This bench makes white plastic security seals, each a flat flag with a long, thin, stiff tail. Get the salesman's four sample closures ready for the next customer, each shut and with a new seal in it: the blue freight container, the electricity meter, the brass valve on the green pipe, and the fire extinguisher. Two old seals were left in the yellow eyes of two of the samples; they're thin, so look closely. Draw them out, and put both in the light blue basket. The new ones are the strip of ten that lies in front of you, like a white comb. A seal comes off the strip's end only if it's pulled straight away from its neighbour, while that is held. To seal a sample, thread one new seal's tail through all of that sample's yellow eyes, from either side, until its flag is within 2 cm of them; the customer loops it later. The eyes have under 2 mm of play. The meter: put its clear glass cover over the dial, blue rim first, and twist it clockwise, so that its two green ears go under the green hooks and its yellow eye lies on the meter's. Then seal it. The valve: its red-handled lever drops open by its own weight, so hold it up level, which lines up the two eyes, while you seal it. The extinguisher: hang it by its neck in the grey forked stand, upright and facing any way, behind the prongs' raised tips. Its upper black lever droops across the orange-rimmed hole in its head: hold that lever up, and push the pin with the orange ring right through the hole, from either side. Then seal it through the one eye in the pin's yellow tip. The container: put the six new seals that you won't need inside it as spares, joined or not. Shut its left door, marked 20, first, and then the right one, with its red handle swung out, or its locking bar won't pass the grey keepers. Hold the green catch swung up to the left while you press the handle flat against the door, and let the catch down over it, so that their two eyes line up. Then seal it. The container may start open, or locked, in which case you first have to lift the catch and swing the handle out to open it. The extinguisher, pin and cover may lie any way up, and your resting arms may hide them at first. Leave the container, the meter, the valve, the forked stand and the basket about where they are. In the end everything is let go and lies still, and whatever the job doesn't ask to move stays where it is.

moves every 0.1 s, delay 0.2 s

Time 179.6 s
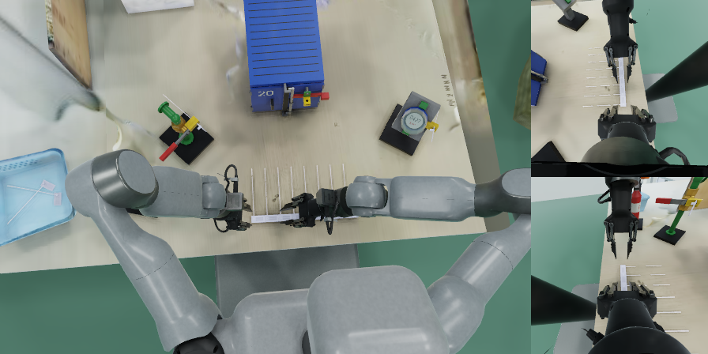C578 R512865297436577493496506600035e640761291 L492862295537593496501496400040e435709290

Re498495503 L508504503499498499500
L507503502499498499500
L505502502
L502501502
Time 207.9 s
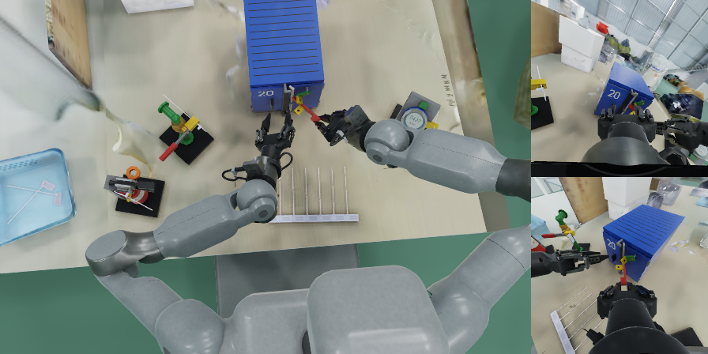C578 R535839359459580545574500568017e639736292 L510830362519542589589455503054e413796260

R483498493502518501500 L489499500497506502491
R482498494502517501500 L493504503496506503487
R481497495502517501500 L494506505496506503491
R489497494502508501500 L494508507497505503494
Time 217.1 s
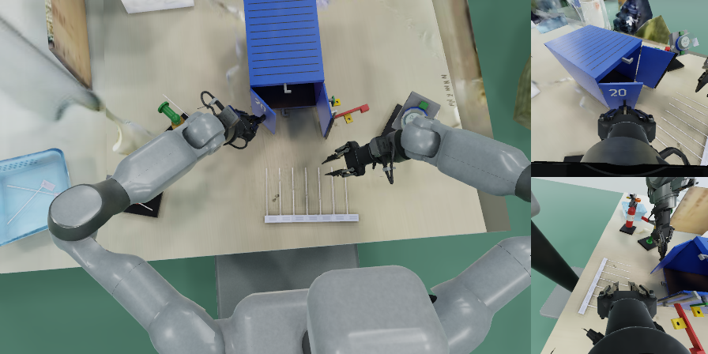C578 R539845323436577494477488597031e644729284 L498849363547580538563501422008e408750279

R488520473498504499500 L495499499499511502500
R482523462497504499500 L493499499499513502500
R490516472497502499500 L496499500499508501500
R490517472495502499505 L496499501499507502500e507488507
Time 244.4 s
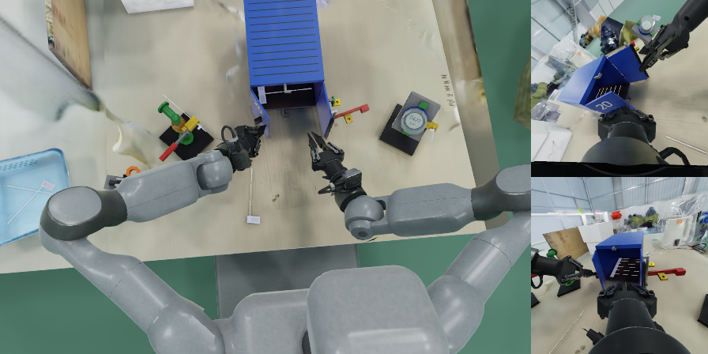C578 R534839351462545581592512537013e641758289 L504846360545564562531554421000e408746279

R533483492504501498500 L518500521e514510514
R529486497505500498494 L513500520
R526488502506499498500 L509500519
R523491504505499498500 L505499517
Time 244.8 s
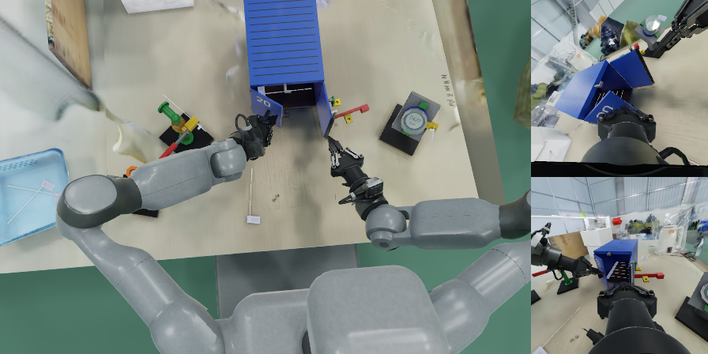C578 R545832347462540583592507539001e651754278 L511846368545564562530554421000e413748285

R519493503504500498500 L505500513
R515494502504500498500 L504500510
R511495501503500499500 L504500508
R510497501502500499500 L504500507
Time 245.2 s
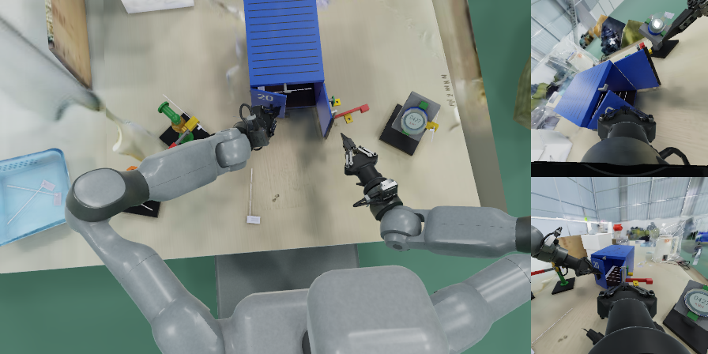C578 R553828349462535585591501540000e656752270 L512846373545564562531554422000e416748288

R506498501 L504500506
R503500500 L503500506
L502500507
L502500506
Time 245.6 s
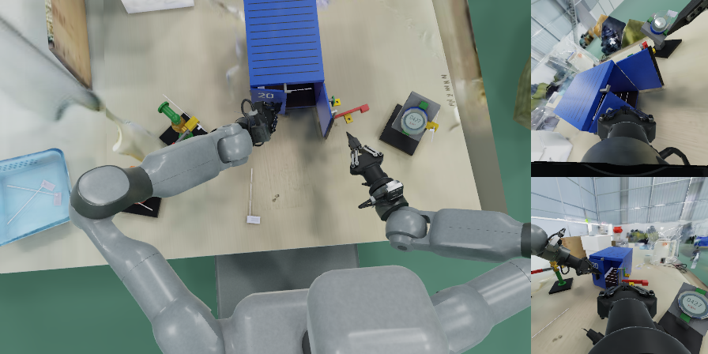C578 R555828349462534586592500540000e657751267 L513846376545564562531554422000e418749289

L502500505
L502500502
L502500500
L502500499
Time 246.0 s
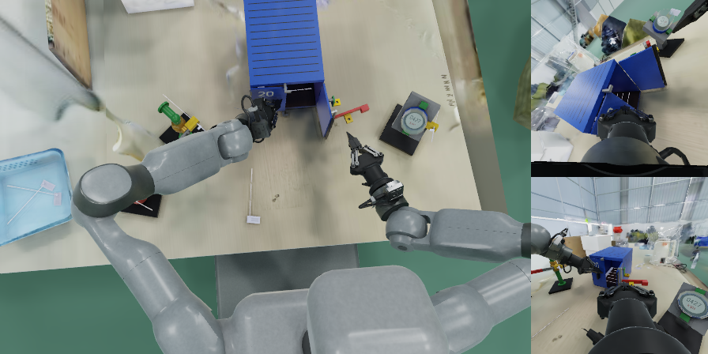C578 R555828349462534586591500540000e657751267 L513846378545564562531554422000e419749290

L502500499
L502500499
L502500499
L502500500
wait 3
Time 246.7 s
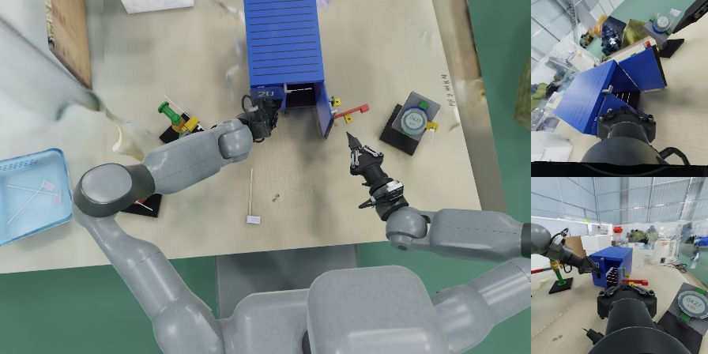C578 R555828349462534586591500540000e657751268 L514846378545564562531554422000e419749290

hold
R495504509 L495492488501499499500
R491508518 L490483477502499498500
R490507518 L490484477
R491505515 L497490478505499495514
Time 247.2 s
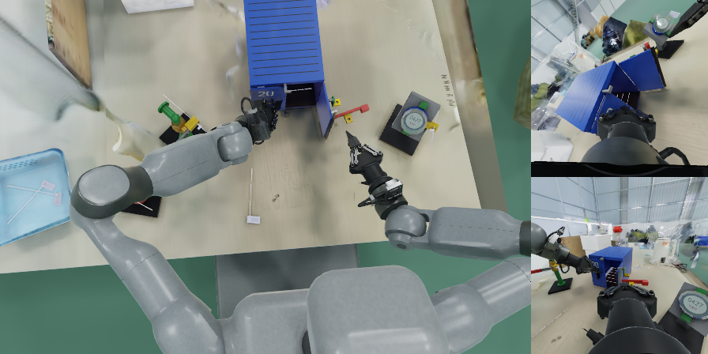C578 R554829352462534586592500540000e656751270 L511843374545563563533554423000e416749287

R492506515 L501494476509497491508
R488503509 L502503469509496489511
R484501502 L506505470509496488505e486532480
R473500497 L506506473508496489511e490532483
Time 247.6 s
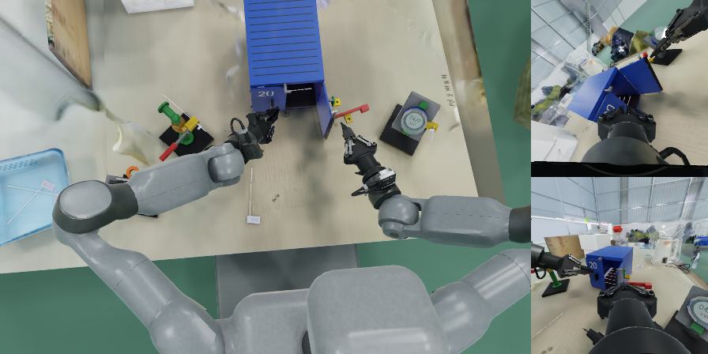C578 R551831358463534586592499540000e651753277 L511839366549549572542559431008e409753280

R464500495 L505505477508497490508
R462500494 L505502482507498492505
R461500499 L503504483506497492508
R461500506 L504503482507496491508
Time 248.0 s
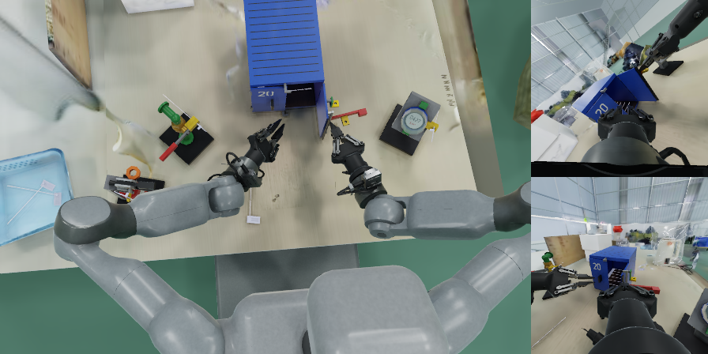C578 R541831357463534586592499540000e644756286 L513840358551533579553560441018e406763275

R463499508 L503506482506497492506
R466499513 L505506481506498492508
R467500519 L503504483508497492507
R471499520 L504506483507497492505
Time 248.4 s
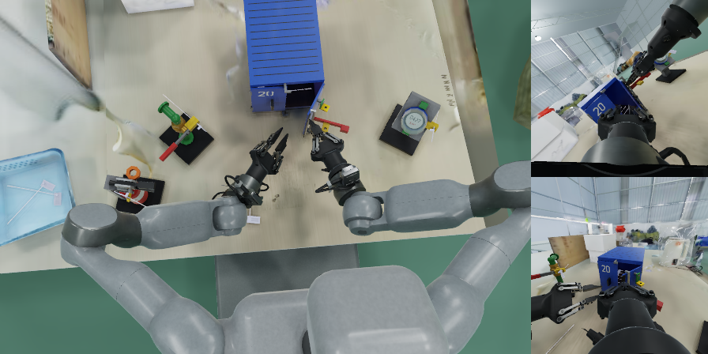C578 R528831360463535586592500540000e634759296 L515840352551517585564559450027e407772273

R475498522 L504506484506497493508e507526492
R481499523 L503505486506497494507e506524492
R486498522 L502504488505498494505
R489498518 L502503491504499495500
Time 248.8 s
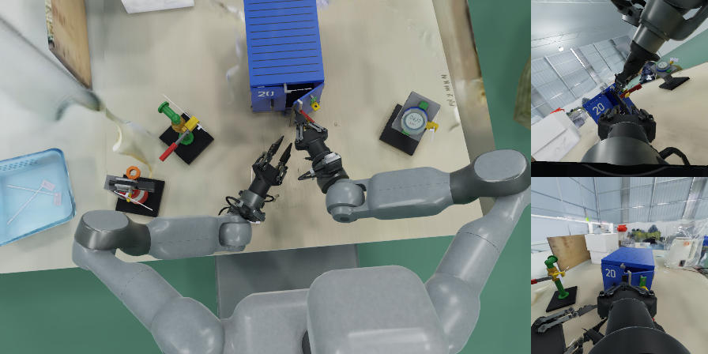C578 R519832370462535586591500540000e626760302 L517841345548502588573555459037e411782271

R492499512 L501502495503499497500
R495499508 L502501493503498496507
R497499506 L502500492504498495507
R498499505 L503502491504499496505
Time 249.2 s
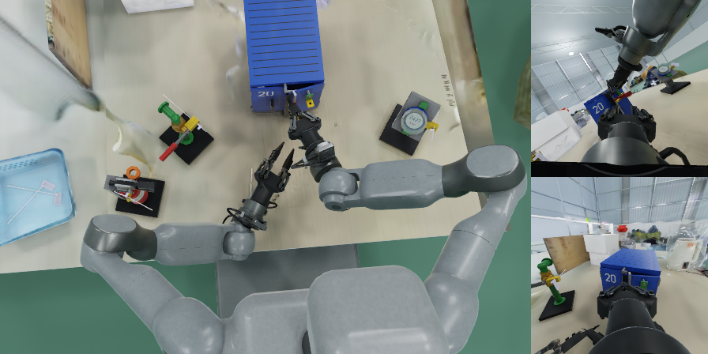C578 R516831374462534586591500541000e623760303 L517841342546495589576553463039e413787270

R498499505 L501502493504498497500
R498499504 L501502493504498496500e504518487
R498499504 L502502493503499496500e502518484
R498499504 L499503497
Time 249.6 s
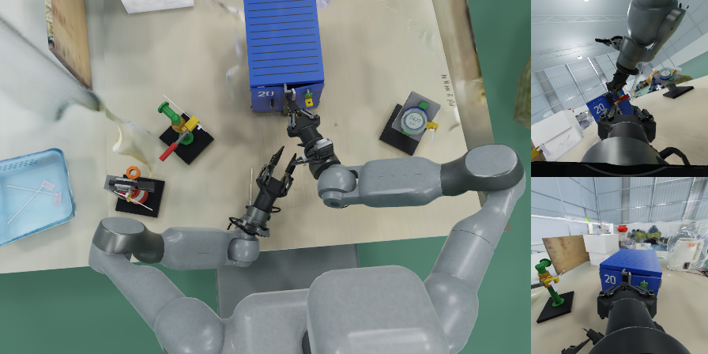C578 R516831376462534586591500541000e623760304 L519842338544487589581550468044e415792268

R498499505 L498500500
R498499504 L498499501
R499499502 Le498502495
Le498502495
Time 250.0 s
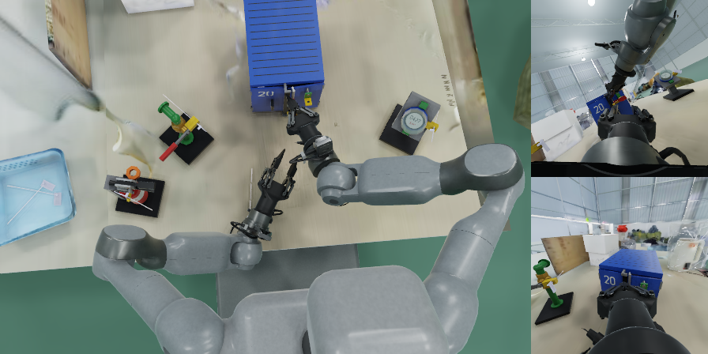C578 R515831377462534586591500540000e622760304 L519842338543486589581549469044e416795265

L498500500
hold
hold
R499500503 L502498509
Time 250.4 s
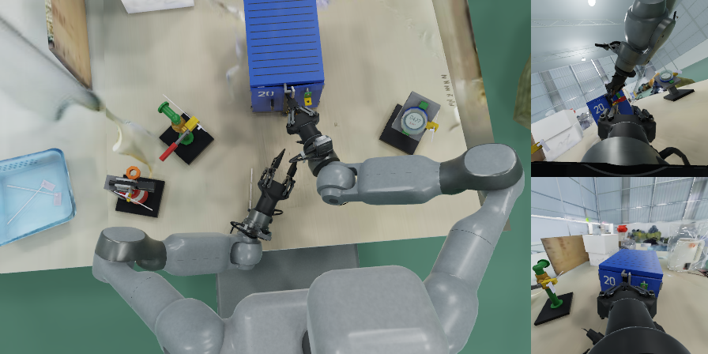C578 R515831377462534586591500540000e622760304 L519842338543486589582549469044e416796265

R499500505 L506497518
R499499505 L505496515
R500499504 L502497506e500503496
R505496489 Le498504493
R511492474500499500500 L498500500
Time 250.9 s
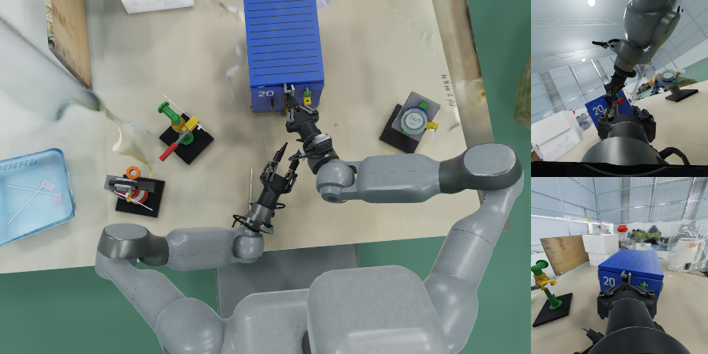C578 R515831379462534586591500541000e623760304 L521841342543486589581549468044e417796266

R511493472
R517496480497497499514
R521496484495495498512
R520497492497498498510
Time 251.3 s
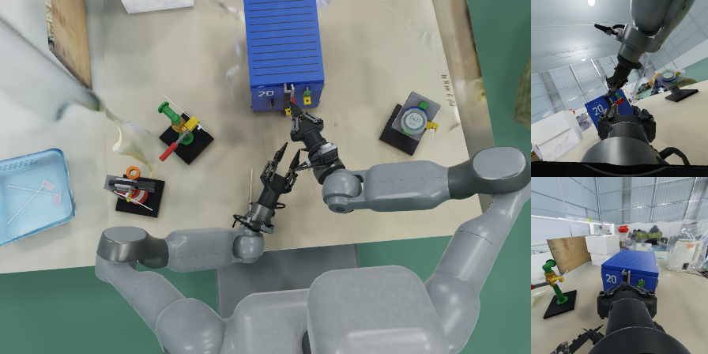C578 R518829369459536584590500544001e628757301 L521841342543486589581549469044e416797264

R519497498497498498519
R517500497495495497517 Le499503494
R521498500496496497513 Le498504494
R515497501
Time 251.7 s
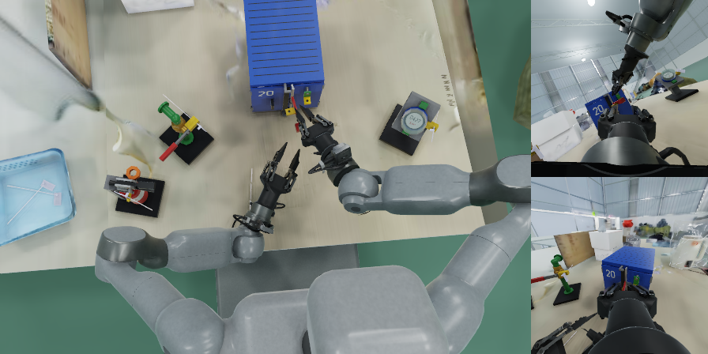C578 R525828366455543578586500550026e637752294 L520841342543486589581549469044e416797264

R512499500498499499518
R509501498497497499517
R512500500498498499512
R512500501498498499500
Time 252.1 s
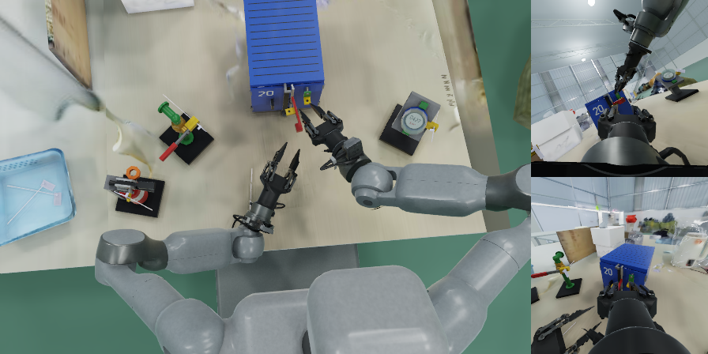C578 R529828366453546575585500553041e642749290 L520841342543486589581549469044e416798263

R510501500498498498500
R511499501498499498500
R509500500498499499500
R506500501
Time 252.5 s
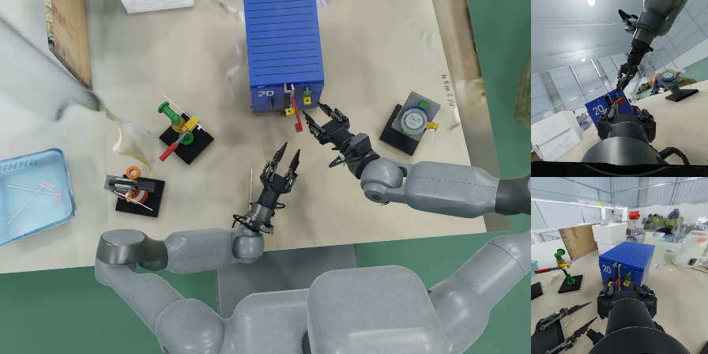C578 R532828366451549572583500556044e645746286 L520841342543486589581549469044e416798263

R503501500
hold
hold
hold
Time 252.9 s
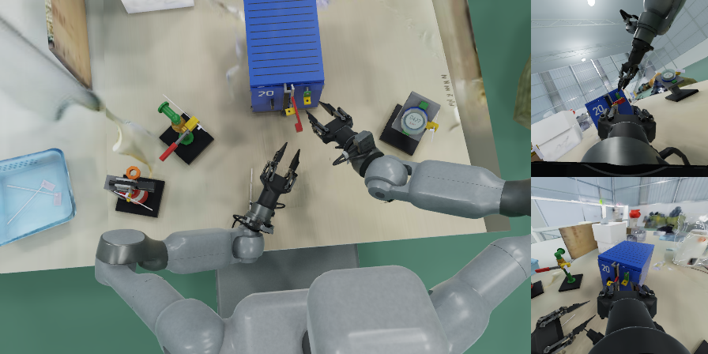C578 R533827366451550572583500556044e645746286 L520841342543486589581549469044e416798263

hold
R495508511
R489514523
R487513523
R487510516
R489506507
R490502502
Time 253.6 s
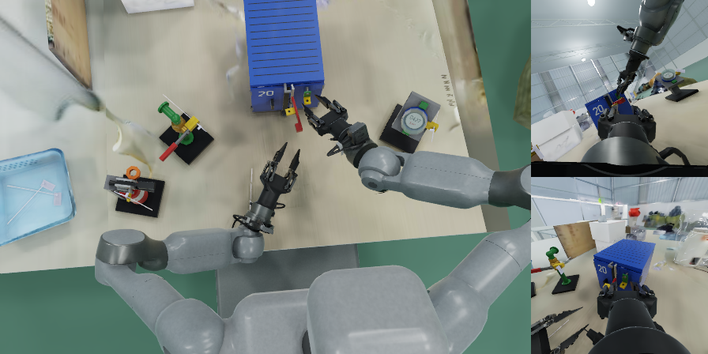C578 R530832374452550572583500556044e641747291 L520841342543486589581549469044e416798263

R490502500
R490503500
R490503500
R489502500
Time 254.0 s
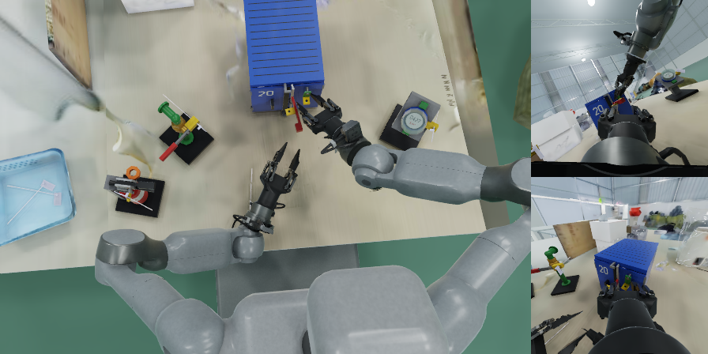C578 R527834374452550572583500556044e638749294 L520841342543486589581549469044e416798263

R490500500 L503499507
R492499499 L506498513
R494498500 L507496515e505504502
R495498500 L506496513e504504501
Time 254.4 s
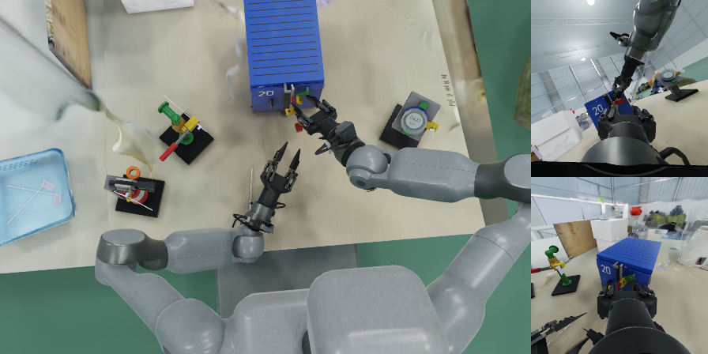C578 R524834374452550572583500556044e636749296 L521841344543486589581549468044e416798263

R495498500 L503499508
R495498501 L503500506
R495498501 L503500507
R495498501 L504498508
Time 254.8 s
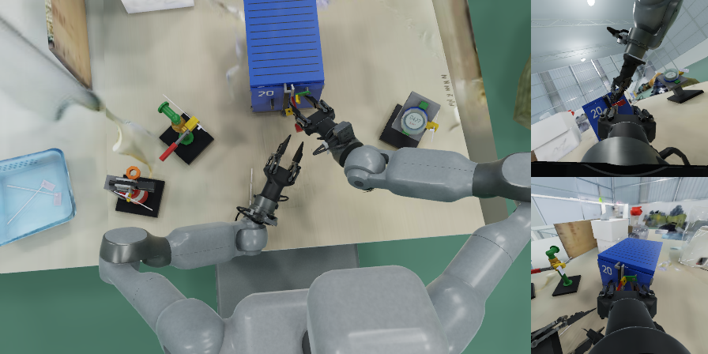C578 R523834374452551571583500556044e635749296 L523840348543486589581549469044e418799264

R496497501 L504497509
R496497501 L503498508
R497498501 L502499505
R497498501 L501500503
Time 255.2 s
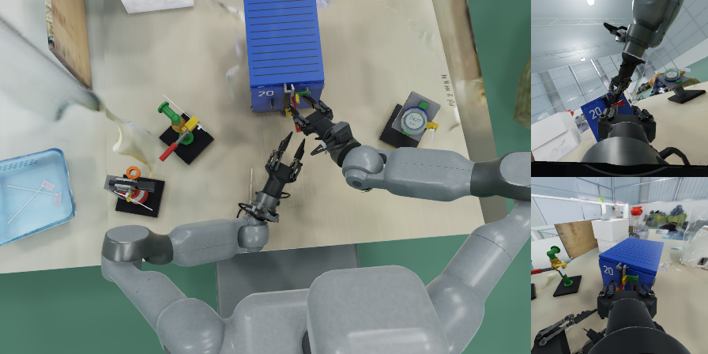C578 R522834373452551571583500556044e634750297 L524840350543486589581549469044e419799265

R498498501 L501499502
R498498501
R499498501
R499498501
R499498501
R499498501
R499498501
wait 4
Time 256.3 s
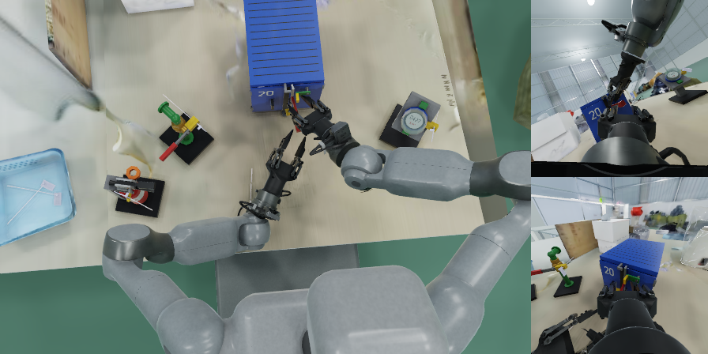C578 R521834373451550571583500556044e634750297 L524840351543486589581549469044e420799266

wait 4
L503500502
L506500504
L520500506
L530500507
L535499512
L531502517
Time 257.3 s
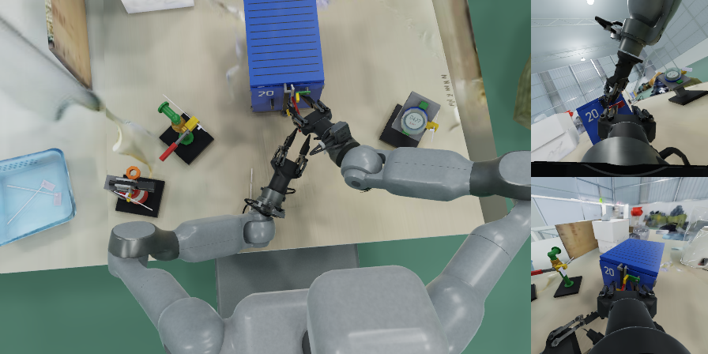C578 R521834373451550571583500556044e634750297 L532839353543485589581549469044e424801268

L517502512e515509502
L514500516e514508502
L516503523
L518500530
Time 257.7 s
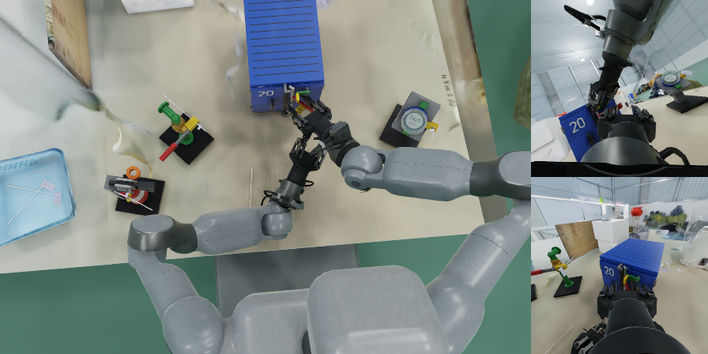C578 R521834373451550571583500556044e634750297 L541840359543486589581549469044e434805272

L512499531
L504500522
L502500513
L501502509
